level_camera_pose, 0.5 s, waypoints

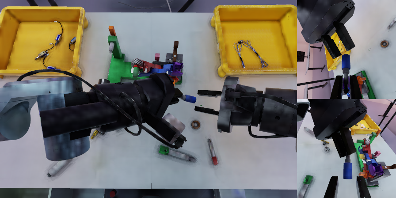R 124 381 110, -83 49 28, 21 -20 96, 27. L 67 376 121, 82 49 29, -30 80 -51, 8. Camera 602, 0 96 29, 100 0 0
R531595278417549528521480596027 L517594280582549529470580449008

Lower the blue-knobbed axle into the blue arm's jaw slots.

R528597278417548528521480596027 L517594280582549529470580449000
